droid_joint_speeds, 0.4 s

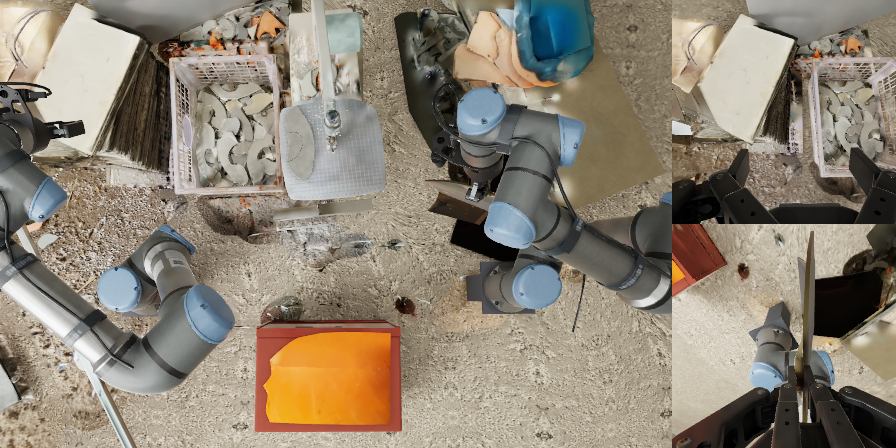R joints -23 -79 -78 -134 95 1, 211 -337 743, -22 -31 -93, 89 -45 -7, 9. L joints -44 -53 -111 -85 70 39, 371 613 709, 48 1 -88, 4 -100 1, 88. Camera -10 3 1736, 14 -2 -99, -1 -100 2

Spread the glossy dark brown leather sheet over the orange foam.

[0.16, 0.00, -0.01, 0.01, -0.01, -0.03, 1.00, 0.00, 0.00, 0.00, 0.00, 0.00, 0.00, 0.00]
